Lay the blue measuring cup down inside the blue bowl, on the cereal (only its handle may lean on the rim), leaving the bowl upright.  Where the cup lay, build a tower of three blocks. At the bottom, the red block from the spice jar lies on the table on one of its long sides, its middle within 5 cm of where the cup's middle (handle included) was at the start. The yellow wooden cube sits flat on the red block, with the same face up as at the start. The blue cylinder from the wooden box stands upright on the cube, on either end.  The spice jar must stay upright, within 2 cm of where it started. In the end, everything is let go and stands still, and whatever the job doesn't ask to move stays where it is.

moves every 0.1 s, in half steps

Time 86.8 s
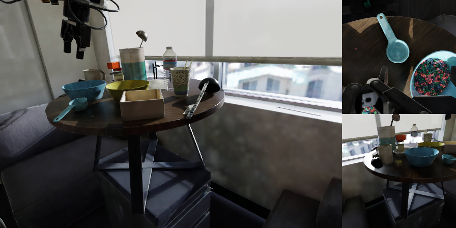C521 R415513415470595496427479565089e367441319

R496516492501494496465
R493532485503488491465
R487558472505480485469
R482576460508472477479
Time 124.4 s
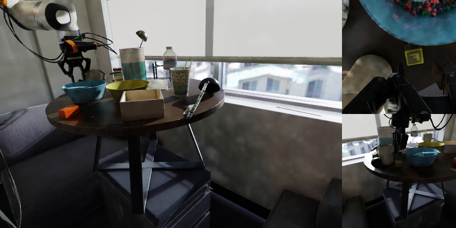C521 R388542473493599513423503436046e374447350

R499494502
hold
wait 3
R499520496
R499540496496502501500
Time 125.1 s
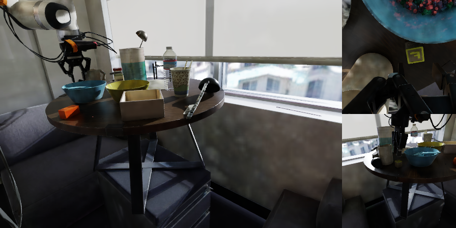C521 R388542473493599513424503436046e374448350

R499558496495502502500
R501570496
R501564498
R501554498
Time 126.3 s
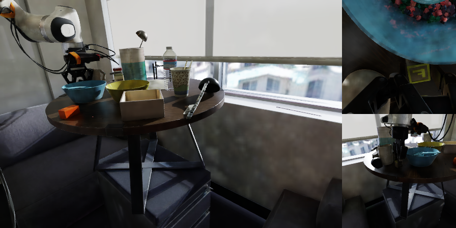C521 R388554473492599511423500436037e376450354

R499506497502500501460
R501506496502500501468
R501508496503500499471
R501508496503500499471
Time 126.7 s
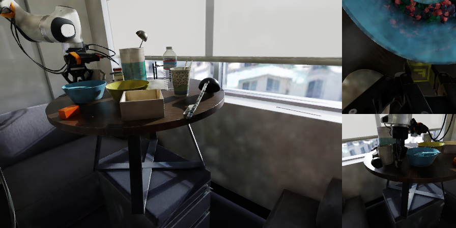C521 R388554473491599511423500436030e375450354

R501508496501500498471
R501508496
R501508496
R501508496
R501508496
R498496495
R496484492
R493462491
R489440488
R488422485
R486410480
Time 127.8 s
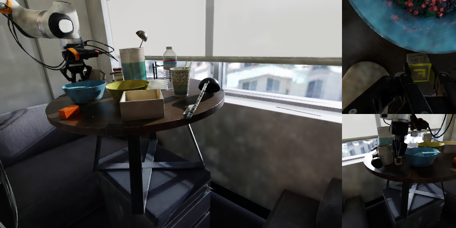C521 R387549473492599512423501436030e375449352

R488430481
R491454484
R492476487
R494490487
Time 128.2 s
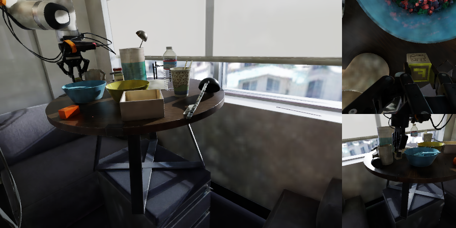C521 R387542473492599513424502435030e373447349

R493492489
R495492490
R495492490
R495492490
R495492490
R495492490
R494492492
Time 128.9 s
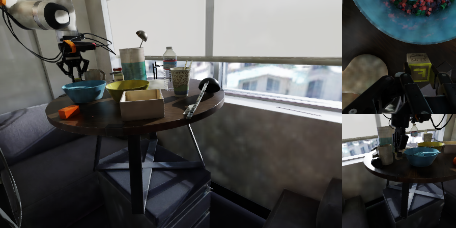C521 R386543472492599512424501435030e373447349

R496490494
R498492495
R501492496
R501494496
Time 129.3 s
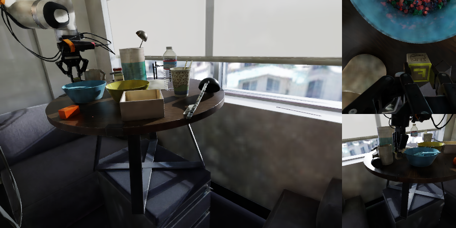C521 R386542471492599511423501436030e373447349

R501496498
R501496498
R501496498
R501496498
R501496498
R503496499
R503496499
R503498499
hold
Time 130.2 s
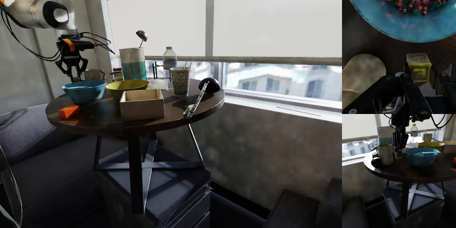C521 R385541471492599511423501436030e373447349

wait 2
R505476498500508500490
R505454498500514500490
R506418489500526500490
R509390482500536500490
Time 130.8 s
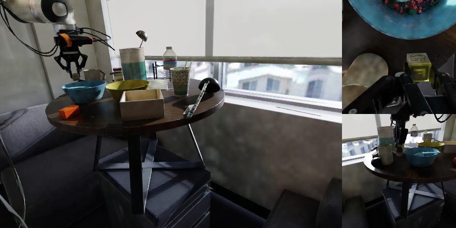C521 R386535471492599511418500443030e372446346

R516390461501544498490
R522402442501548498490
R532436422501548498490
R536468409501546498490
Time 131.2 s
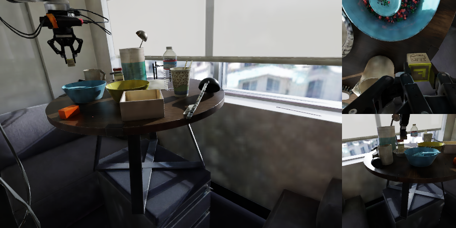C521 R387520466494599513408500461030e370444339

R536492411499538497490
R533514406499534497490
R532524403501532498490
R533530399501530496490
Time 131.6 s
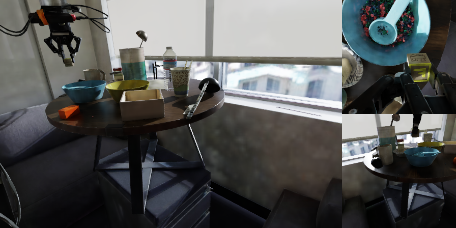C521 R392519452497599512402499481030e367442327

R527524425503522497490
R528524427506522496490
R528526425506524496490
R534530416506526496490
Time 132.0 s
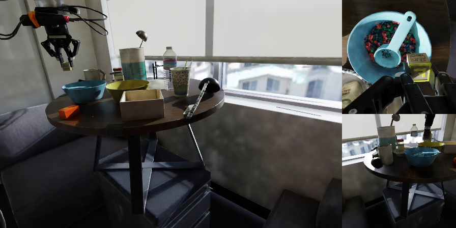C521 R395521442498599511400499492030e364441319

R527524435506520496490
R528524433508520496490
R530524428508522496490
R535528419506526496490
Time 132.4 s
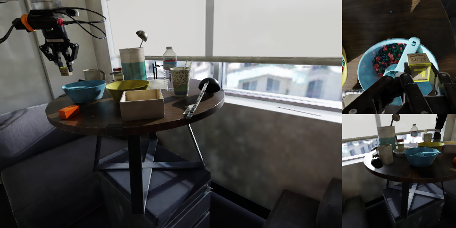C521 R399525430499599511400499505030e360442310

R529522436506520496490
R530522434506520496490
R531524430506520494490
R535528419506524494490
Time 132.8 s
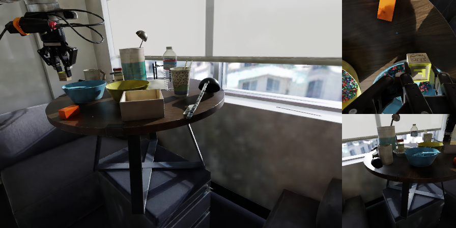C521 R402528421500599511401499514030e357444304

R529522436506518494490
R530524434506518494490
R531526430506518494490
R535530425506520494490
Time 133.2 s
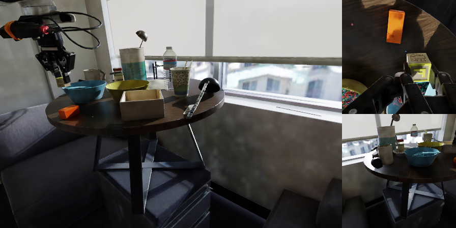C521 R406532409501599511403499526030e352446296

R535540432506520494490
R529542442507520492490
R524540457505518491490
R518538474505510493490
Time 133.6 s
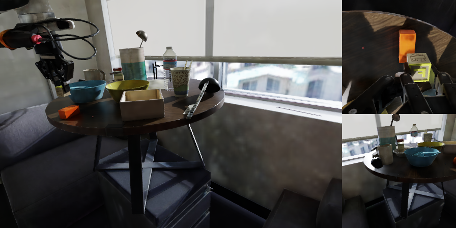C521 R409537401503599511406499535030e348449292

R515534488505506493490
R512532496505502493490
R513528500505500493490
R512522502505500493490
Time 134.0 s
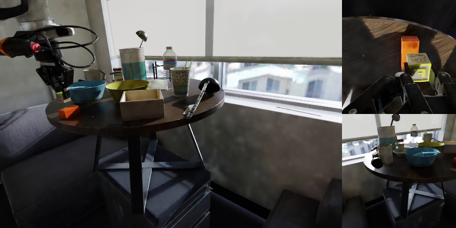C521 R409542399503599511407499537030e347449291

R514518503504500495490
R513518505504500495490
R513520505504498495490
R513520505504498495490
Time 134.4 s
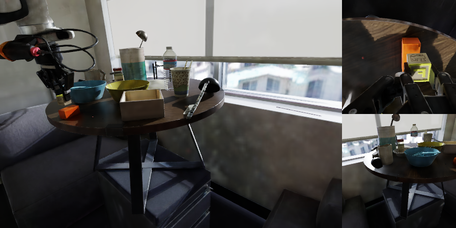C521 R409544399504599512407499537030e347449291

R513516505
R513512507
R513508507
R513506507
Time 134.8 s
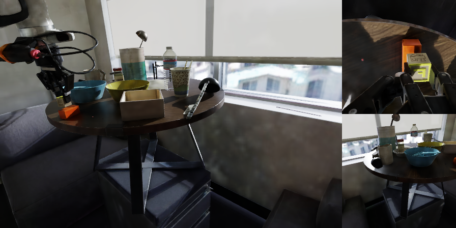C521 R409545399504599512407499537030e347449291

R513506507
R513506507
R513506507
R511506506
R507504505
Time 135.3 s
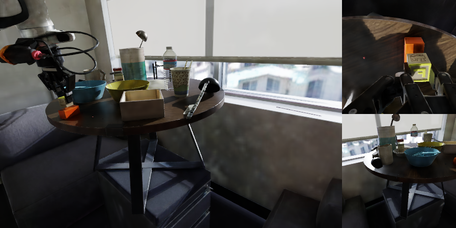C521 R410545399506599513407500537030e347449291

R503504503
R503502503
hold
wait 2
R499506502
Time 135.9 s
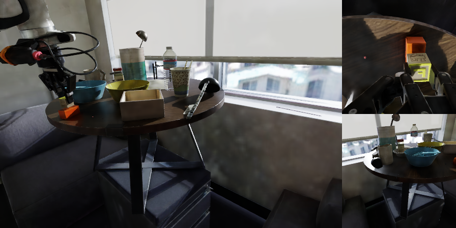C521 R411545400506599513407501537030e347449291

R498510499
R498510499
R498508499
R497504501500498500525
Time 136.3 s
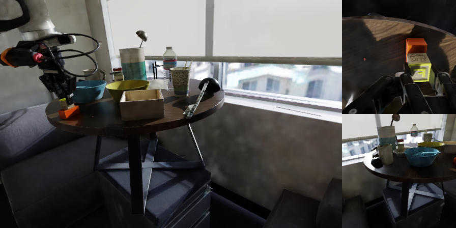C521 R411547399506599513407501537030e348449292

R497502501500498500525
R497500501500498500525
R497500501500498500516
R497500501500498500506
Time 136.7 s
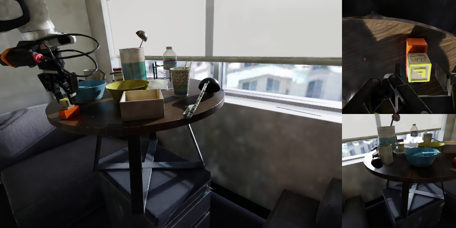C521 R411547399506599513407501537054e348449292

hold
hold
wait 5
R500478500
R500454500
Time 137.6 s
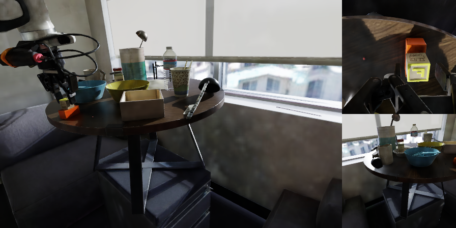C521 R410547399506599513407501536054e348449292

R513422498497504501484
R525398494495508502484
R542408489486522504488
R554430485480534503500
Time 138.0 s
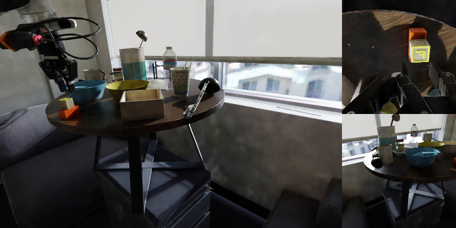C521 R414535400506599512408501540038e348449292

R567460483473544505500
R576482489470548506500
R580496494468550508500
R584500498465550509500
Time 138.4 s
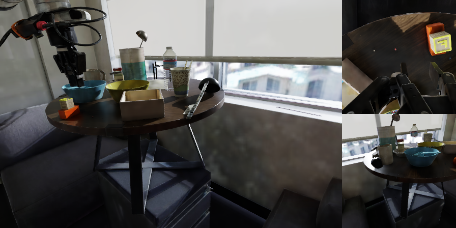C521 R425532397506600500419505558038e351445301

R585498498465550509500
R585496500465552509500
R585494500467552510500
R585494500468552508500
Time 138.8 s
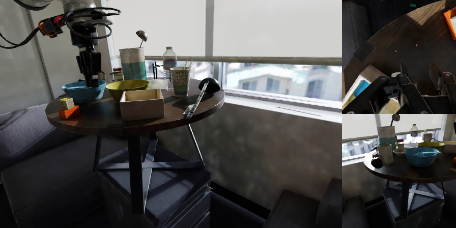C521 R437533395500599485434512574038e361442315

R584494502468550508500
R584492502468550508500
R587494501469548508500
R589494502471546509500
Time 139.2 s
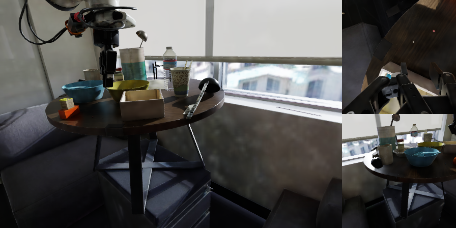C521 R450534394493596472451521585038e373442327

R577494504476538508500
R569496503478536507500
R556496505479534505500
R545494503481532506500
